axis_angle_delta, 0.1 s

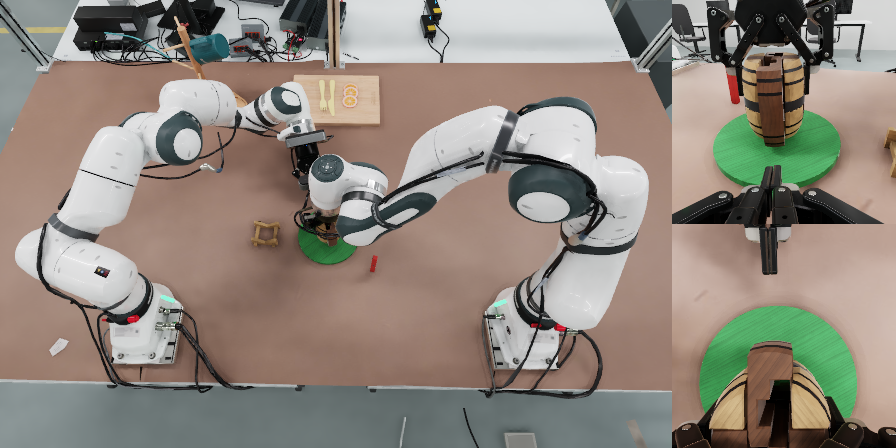R 233 14 82, 11 3 -99, 27 -96 0, 83. L 357 54 58, -89 -25 -37, -27 96 1, 4. Camera -281 -27 1123, 44 2 -90, 2 -100 -1

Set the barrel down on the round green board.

right position: 0.0 0.0 -0.8; rotation: 0.65 0.53 -0.54 0.1; gripper: 4.4
left gripper: 0.4
